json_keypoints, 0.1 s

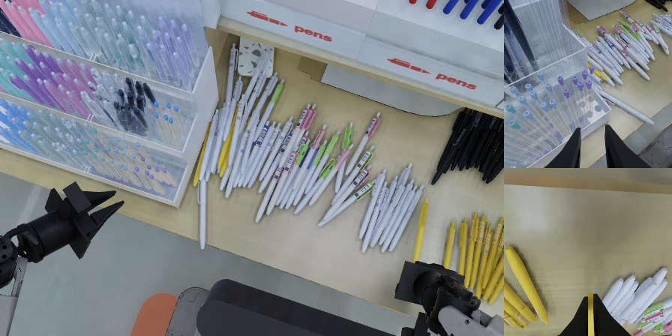R 322 -200 55, 31 11 -94, -9 99 9, 5. L 255 328 181, 71 -49 -50, -57 -82 -1, 20. Camera 154 53 1193, 22 7 -97, 32 -95 0
{"right": {"points": [284.9, -213.5, 168.1, 323.2, -212.0, 53.7, 321.0, -187.6, 55.9]}, "left": {"points": [169.8, 386.9, 241.5, 244.1, 311.9, 181.2, 266.8, 344.7, 181.6]}}

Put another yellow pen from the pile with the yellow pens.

{"right": {"points": [282.0, -241.5, 159.3, 321.0, -241.8, 45.3, 319.3, -221.9, 46.4]}, "left": {"points": [170.5, 388.3, 243.2, 245.0, 313.0, 183.3, 268.1, 346.5, 183.6]}}
